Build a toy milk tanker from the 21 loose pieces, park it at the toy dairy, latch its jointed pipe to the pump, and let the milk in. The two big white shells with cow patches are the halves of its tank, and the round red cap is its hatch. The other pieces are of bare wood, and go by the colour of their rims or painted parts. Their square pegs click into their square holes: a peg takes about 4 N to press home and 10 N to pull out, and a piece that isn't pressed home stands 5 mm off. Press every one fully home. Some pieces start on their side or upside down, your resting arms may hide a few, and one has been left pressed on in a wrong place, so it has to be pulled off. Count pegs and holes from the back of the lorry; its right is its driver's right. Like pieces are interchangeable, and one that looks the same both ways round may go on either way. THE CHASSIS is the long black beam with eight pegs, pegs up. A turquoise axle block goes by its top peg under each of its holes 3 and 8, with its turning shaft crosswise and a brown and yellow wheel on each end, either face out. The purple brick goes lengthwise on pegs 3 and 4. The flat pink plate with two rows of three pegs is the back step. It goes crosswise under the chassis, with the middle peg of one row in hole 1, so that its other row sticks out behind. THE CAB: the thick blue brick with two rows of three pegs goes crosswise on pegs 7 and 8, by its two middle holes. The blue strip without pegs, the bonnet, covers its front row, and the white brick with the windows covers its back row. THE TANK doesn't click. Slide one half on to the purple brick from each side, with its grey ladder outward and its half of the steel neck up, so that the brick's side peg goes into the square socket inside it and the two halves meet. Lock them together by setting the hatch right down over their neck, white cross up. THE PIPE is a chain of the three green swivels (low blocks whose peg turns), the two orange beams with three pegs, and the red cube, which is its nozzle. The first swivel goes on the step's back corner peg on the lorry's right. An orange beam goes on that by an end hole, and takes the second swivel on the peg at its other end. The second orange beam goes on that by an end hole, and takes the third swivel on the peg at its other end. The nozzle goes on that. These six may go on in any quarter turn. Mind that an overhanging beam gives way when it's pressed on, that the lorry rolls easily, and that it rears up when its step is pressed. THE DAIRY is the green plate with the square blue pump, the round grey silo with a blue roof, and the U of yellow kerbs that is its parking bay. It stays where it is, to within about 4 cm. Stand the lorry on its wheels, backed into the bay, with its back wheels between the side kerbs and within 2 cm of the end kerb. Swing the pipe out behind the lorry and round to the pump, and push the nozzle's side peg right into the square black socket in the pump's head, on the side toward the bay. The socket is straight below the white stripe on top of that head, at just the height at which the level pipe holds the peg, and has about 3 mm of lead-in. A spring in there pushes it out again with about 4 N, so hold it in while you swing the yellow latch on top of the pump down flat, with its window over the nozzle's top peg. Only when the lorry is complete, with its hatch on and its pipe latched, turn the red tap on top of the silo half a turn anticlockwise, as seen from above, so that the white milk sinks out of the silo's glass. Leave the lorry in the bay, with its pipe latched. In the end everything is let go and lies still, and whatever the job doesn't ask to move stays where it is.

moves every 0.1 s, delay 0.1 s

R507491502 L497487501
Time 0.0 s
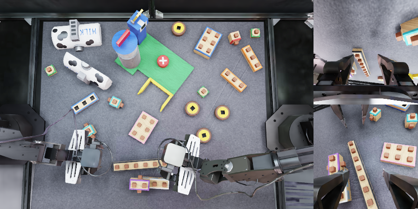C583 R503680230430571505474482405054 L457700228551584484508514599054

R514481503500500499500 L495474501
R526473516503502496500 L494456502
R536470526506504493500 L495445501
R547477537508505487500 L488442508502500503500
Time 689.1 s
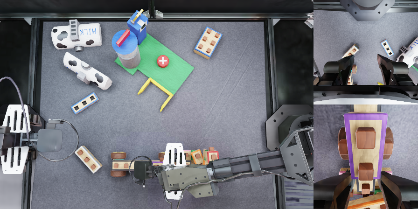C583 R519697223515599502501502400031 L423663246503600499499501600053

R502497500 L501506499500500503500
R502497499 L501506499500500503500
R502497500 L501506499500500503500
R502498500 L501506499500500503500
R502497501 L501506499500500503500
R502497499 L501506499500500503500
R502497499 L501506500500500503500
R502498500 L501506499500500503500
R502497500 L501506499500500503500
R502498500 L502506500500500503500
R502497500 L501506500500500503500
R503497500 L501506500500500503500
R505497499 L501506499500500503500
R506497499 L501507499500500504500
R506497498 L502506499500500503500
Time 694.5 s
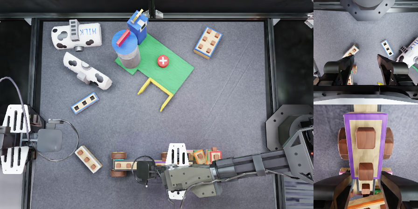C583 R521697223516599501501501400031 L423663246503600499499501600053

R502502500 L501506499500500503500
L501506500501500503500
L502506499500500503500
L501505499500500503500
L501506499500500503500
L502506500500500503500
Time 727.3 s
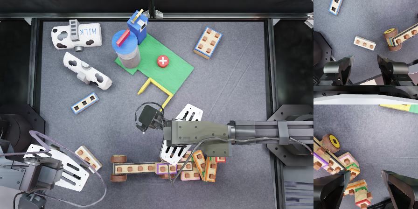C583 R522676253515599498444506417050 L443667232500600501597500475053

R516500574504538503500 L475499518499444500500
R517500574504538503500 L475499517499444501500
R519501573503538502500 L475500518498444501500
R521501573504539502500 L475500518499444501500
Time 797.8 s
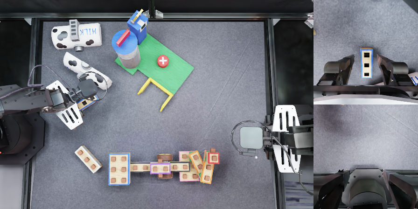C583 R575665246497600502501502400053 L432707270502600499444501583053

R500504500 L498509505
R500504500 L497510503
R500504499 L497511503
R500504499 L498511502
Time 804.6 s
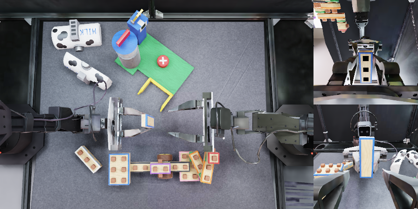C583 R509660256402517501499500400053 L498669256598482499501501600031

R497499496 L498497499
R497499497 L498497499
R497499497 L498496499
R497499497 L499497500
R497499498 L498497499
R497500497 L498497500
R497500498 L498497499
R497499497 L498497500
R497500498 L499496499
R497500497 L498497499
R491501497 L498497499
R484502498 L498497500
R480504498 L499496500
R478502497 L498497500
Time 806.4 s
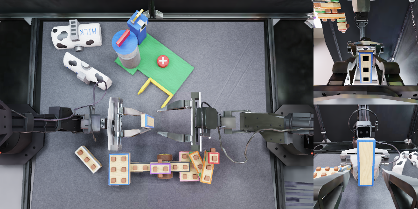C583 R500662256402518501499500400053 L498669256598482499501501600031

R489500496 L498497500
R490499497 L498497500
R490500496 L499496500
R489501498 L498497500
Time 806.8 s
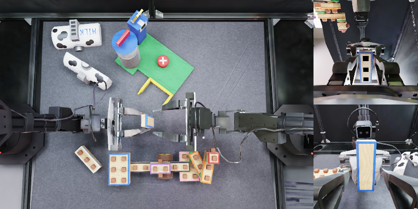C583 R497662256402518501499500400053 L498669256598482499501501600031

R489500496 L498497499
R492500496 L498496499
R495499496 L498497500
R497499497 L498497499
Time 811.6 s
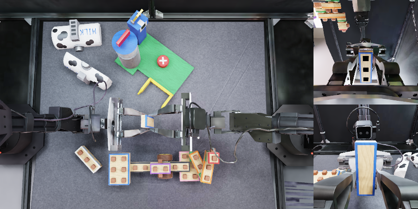C583 R495662256402518500499500400031 L498669256598482499502501600031

R498499497 L499496500
R498499498 L499498500
R498498499 L499497500
R498499498 L499497501
R498499498 L499498500
R498498497 L499497501
R498499498 L499497500
R498499498 L498497500
R498498498 L499497501
R498498498 L499497500
R498499497 L499496501
R498499499 L499497500
R498499499 L499497500500500499514
R498499498 L499498501500500500514
R497497497 L498497500500500499512
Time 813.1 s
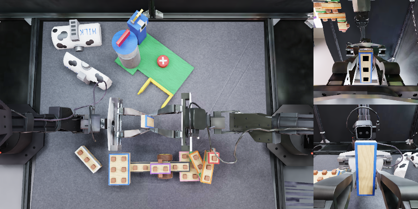C583 R495663256402518501499500400031 L498669256598482499502501600042

R498498498 L498497500
R498498498 L499496500
R498497497 L499497500
R497497497 L498497500
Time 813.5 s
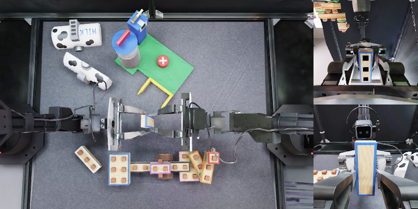C583 R495663256402518501499500400031 L498669256598482499501501600043

R498498498 L498497500
R498498497 L499497499
R498498497 L488500500
R497497497 L478501499
R498497498 L471503500
R497497498 L472501501
R498498498 L476500502
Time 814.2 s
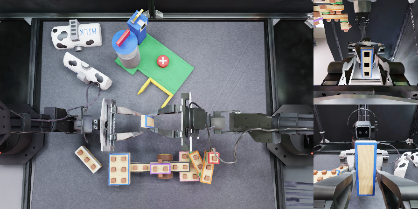C583 R495663256402518501499500400031 L490671255598482498502501600043

R497497497 L480498502
R498498497 L484500501
R497497497 L487499502
R497496497 L488500501
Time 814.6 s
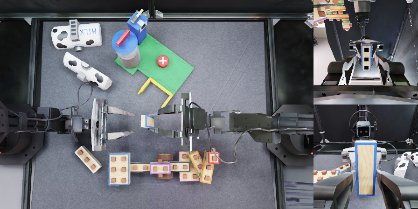C583 R495663256402518501499500400031 L486672255598482498502501600043

R498498497 L488499501
R497498497 L489500501
R497498497 L489501501
R497497498 L490501502
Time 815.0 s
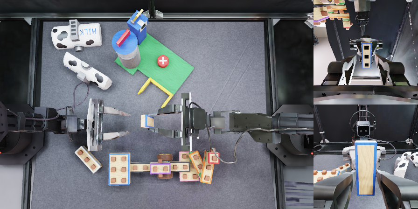C583 R495663256402518501499500400031 L482671255598481498502501600043

R498497495 L493502502
R498498496 L496501501
R498498497 L496502501
R498498497 L497502501
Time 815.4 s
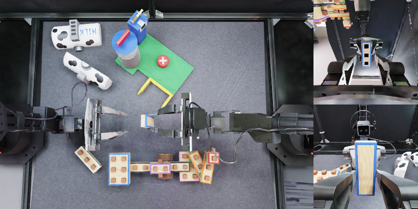C583 R495663256402518501499500400031 L481671255598481498502501600043

R498498497 L497501500
R497497497 L497502501
R498498498 L496502502
R498498497 L497501501
R498499497 L497501501
R498498497 L497501501
R498498498 L497501500
R498497497 L496502501
R498498497 L497501500
R498498497 L498501500
R498498498 L497503501
R498497497 L497501500
R498498497 L497501501
R498498496 L497501501
R498498497 L497501500
R498498497 L497501500
R498498497 L497502501
R498497497 L497501500
R498497497 L497489501
R498498497 L497477500
R498497498 L495466500501499508506
R498498498 L492464500501499517506
R496490497498500499490 L487478499502497525508
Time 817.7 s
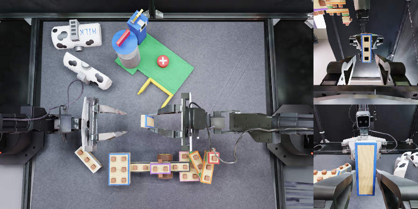C583 R495663256402518501499500400031 L481662256599489499501500600048

R496490497 L482492498503497526506
R494481498496501499490 L481502497503496529500
R495484497 L481504498502496526500
R482496502485508489490 L479502495500498528500
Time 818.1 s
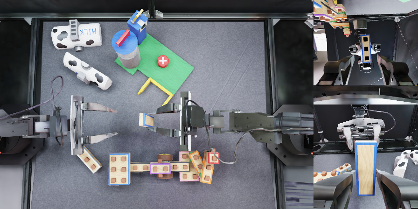C583 R494660257402522502497497400031 L474661255597523504497497600053

R483502501486507490490 L474499495498499529500
R476512503478511482490 L469498496497498534500
R481509501484508487490 L471497495497499530500
R480515501479514480490 L461497492498500534500
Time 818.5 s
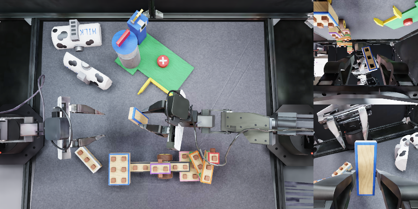C583 R488663259409541507482477404031 L464663254581559504495499600053

R486511498485510487490 L468496493499500527500
R483515498479516481490 L456495491499500533500
R486510498486512487490 L469495495500499524500
R490515496485517480490 L456497492499500530500
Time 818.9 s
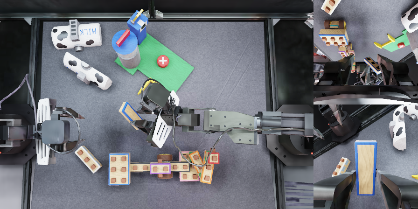C583 R483669260422561510459461417031 L449663250554584503496500600053

R491519494478523474490 L444498490499501538500
R497524489475531467490 L438498490499502540500
R505526483475534465490 L442497490499502536500
R515526477478536464490 L461505493499502524500
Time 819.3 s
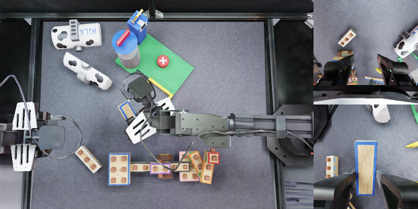C583 R482678258454588510420464452031 L428663247512599500498500600053

R521525473482537464490 L479512496500501514500
R522530475487531469490 L493510498500501506500
R520536478491525474490 L498508499501500504500
R510537486495514486490 L500504500
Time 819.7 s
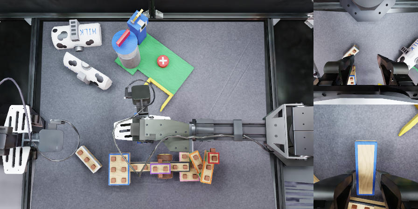C583 R489691251497600503400497495031 L423665246502600499499501600053

R503535492498505495490 L500503499
R499529495 L500503500
R501526496 L500503501
R500515497 L501502501
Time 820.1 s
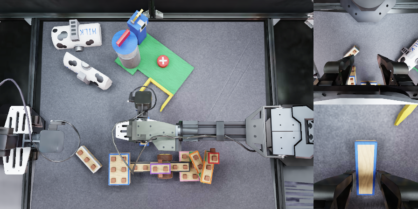C583 R490702250501600501400501500031 L422665245501600499499501600053

R501506497 L501502501
R501501497 L501503500
R501501497 L500503500
R502500496 L501502501
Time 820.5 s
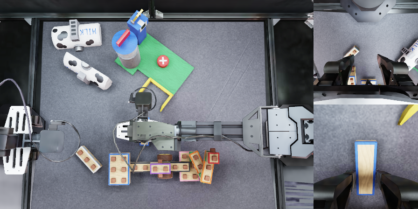C583 R490705250501600501400501500031 L422665245501600499499501600053

R501500497 L501502501
R500500498 L500503500
R501498498 L501502501
R501499497 L501502501
R501500497 L500502500
R501499497 L500503500
R501500496 L500503500
R502499497 L501502501
R501498497 L501502501
R502501495 L500503501
R502503493 L500503501
R504505494501499501490 L500503500
R503504493 L500503501
R502504494
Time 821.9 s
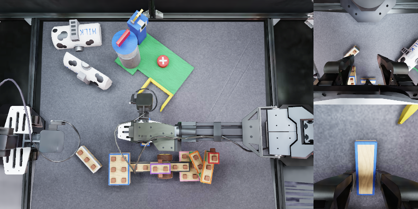C583 R491707249501600501400501500031 L422665245501600499499501600053

R500503496 L501503501
R501504496 L501502501
R501503497 L500503501
R502501497 L500503501
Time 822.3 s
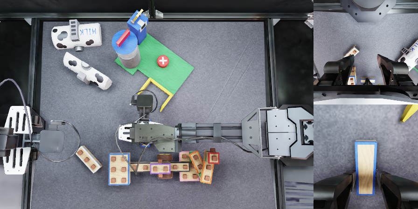C583 R491708249500600501400500499031 L422665245501600499499501600053

R502501496 L501502501
R501499496 L500503501
R502501497 L500502500
R501499496 L500502501
R501499497 L501503501
R502500498 L501503501
R501499496
R502501497 L500503501
R501499497 L501502501
R501499497 L501502501
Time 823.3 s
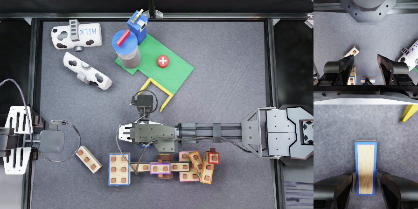C583 R491708249500600501400500499031 L422665245501600500499500600053

R501499497
R500499497
R501499496
R501498496501499500523
R501499496501499500523
R502499497501499499520
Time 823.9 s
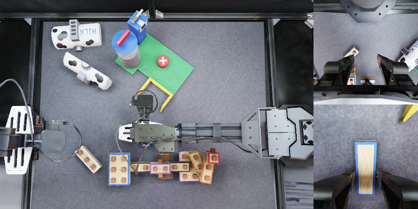C583 R491708249500600502400500499049 L423665246500600500499500600053

R501499497
R500499496
R500498496
R499497496
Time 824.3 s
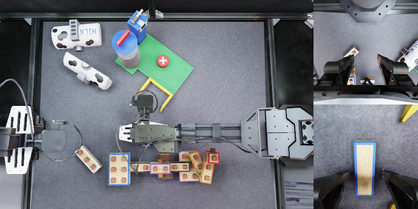C583 R491709249501600502400501499053 L423665246500600500499500600053

R498497496
R499498496
R499485497
R499473496
R497454497
R495440497500500503500
R495433497500500504500
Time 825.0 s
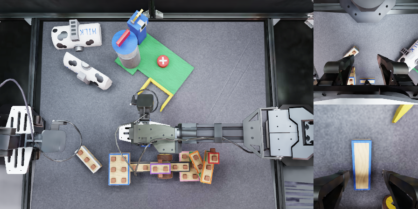C583 R492700249504600502400504499053 L423665246500600500499500600053

R496433496500499504500
R510433495500492503500 L510501500499494499500
R523435494500485502500 L519504500499488500500
R544444494500474503500 L536506500499478499500
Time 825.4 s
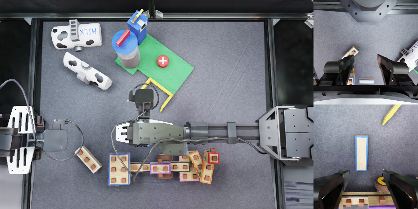C583 R494683249503600502400503494053 L424667246499600500495500600053

R561458493500466502500 L550506500499471498500
R569468494500463502500 L562509501499464498500
R572473494500463501500 L569511502500460497500
R573478495499463501500 L572513503500459497500
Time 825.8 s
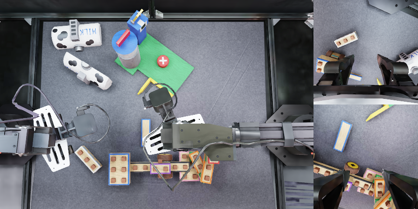C583 R518668247501600502414502449053 L444673246498600500450499587053

R573482495499463500500 L572514503499459497500
R574486497500463500500 L571517503499459497500
R575489496500462500500 L570517504499459497500
R576493496500462499500 L569519504499459497500
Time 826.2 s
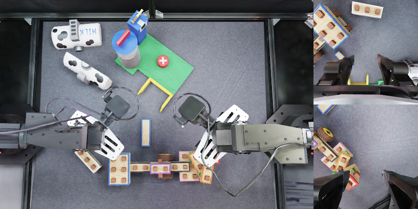C583 R544662247499600502448501415053 L468681248498600500413498549053

R576497497500462499500 L569519504500460497500
R569501497500466498500 L560519505500466497500
R563502498500469498500 L551519504500472496500
R542511498500479498500 L532518503500484496500
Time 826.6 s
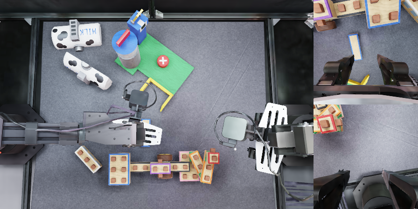C583 R569660246497600501490501401053 L488692250498600500400498505053

R525519499500488498500 L517520503500493497500
R511516498500495497500 L509515503500498496500
R504510499501498498500 L505515502500499497500
R501506499 L503506502
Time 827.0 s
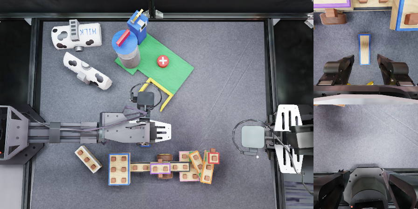C583 R575663246497600501499501400053 L492702250499600500400499500053

R501505499 L500498502
R500504499 L500493502
R500504498 L500492502
R500504499 L501491502
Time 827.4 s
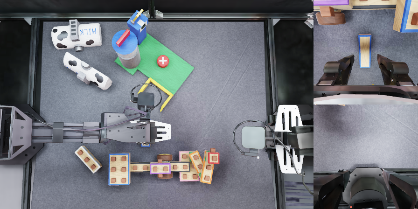C583 R575663246497600502500502400053 L492703250499600500400499499053

R500504499 L501491502
R500504499 L500492502
R500504498 L500492503
R500504498 L501491502
R500504498 L501492502
R500504499 L501491501
R499504499 L501491502
R500504499 L501491501
R500504499 L501490502
R500504499 L501491502
R500505499 L501491501
R500504499 L501493501
R500503499 L501492501
L501492500
L502491501
L501491501
R501503500 L501492501
L501492500
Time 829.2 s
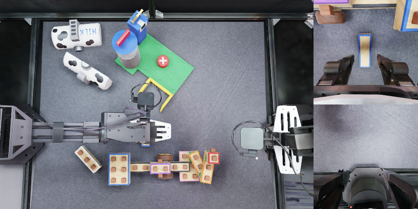C583 R575664246498600502500502400053 L492703250499600500400499499053

L501491500
L501492502
L501492501
L502496499
L503500500
L503503499
L501503499
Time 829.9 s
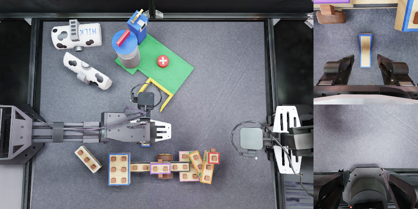C583 R575664246499600502500502400053 L492704250501600500400501499053

L501505499
L499507499
L500508500
L500508499
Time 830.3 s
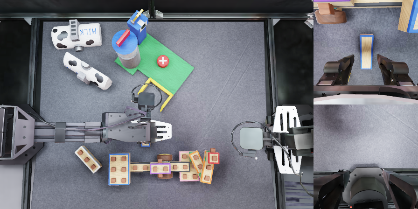C583 R575664246499600502500502400053 L493706250501600500400501499053

L500505499
L498501500
hold
hold
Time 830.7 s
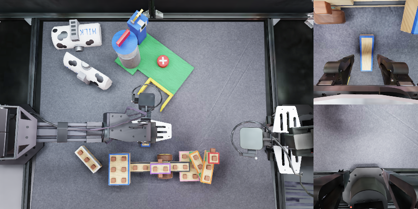C583 R575664246499600502500502400053 L492708250500600500400500499053

hold
L500497499
hold
L501498500
L501498500
L501498499
L501498499
L501498500
L501498499
L501498500
hold
L500498500
hold
L501497500
hold
L501498500
L501497500
L501498499
hold
L501498500
L502498499
L501498500
hold
L501498500
hold
L501498500
L500501499
L500504499
L500503499
L499503500
L499502499
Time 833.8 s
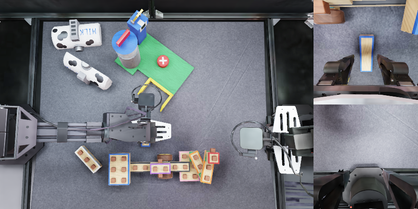C583 R575664246499600502500502400053 L492708250501600500400501499053

L499503499
L499502498
L499503499
L499501499
hold
hold
L500501498
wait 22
L500500500500501500460
L500499499500501500460
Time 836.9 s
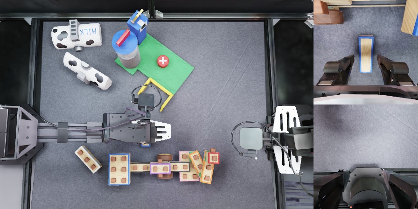C583 R575664246499600502500502400053 L492709250501600500400501499041

L500499500500501500460
L500500500500501500470
L499500501500500500470
L500500501500500500470
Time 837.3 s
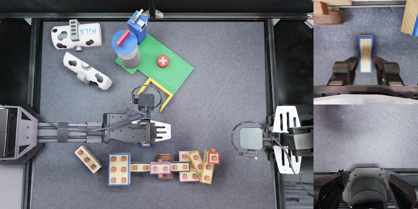C583 R575664246499600502500502400053 L492709250501600500400501499031

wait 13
L500487501
L499473501
L501454501
L504441499
L501435498
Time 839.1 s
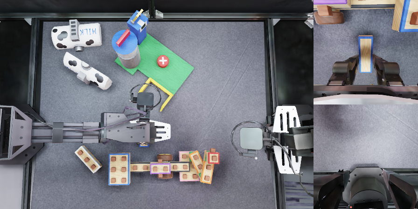C583 R575664246499600502500502400053 L491699250499600500400499499031

L498435494
L486441477
L473449462500499498490
L463457448
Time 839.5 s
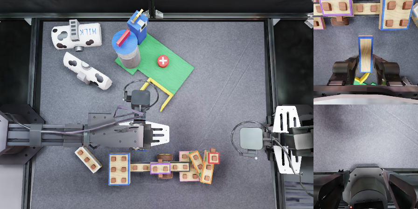C583 R575664246499600502500502400053 L487679244500600500400500498031

L455467444
L454483449
L457494455500499500490
L473509473
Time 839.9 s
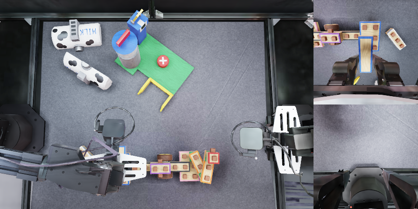C583 R575664246499600502500502400053 L472671225501600500400501498031

L488519488
L497516498
L499508501
L499503502
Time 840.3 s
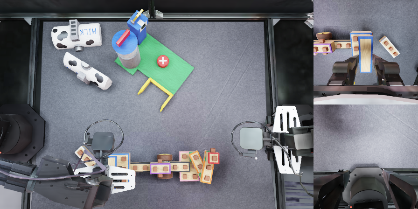C583 R575664246499600502500502400053 L469676221501600500400501499031

L500502502
L500502502
hold
hold
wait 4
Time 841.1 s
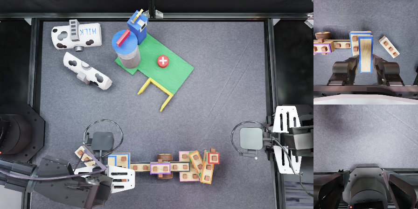C583 R575664246499600502500502400053 L469676222501600501400501498031

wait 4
L500505501
L499509501
L500510502
L500510502
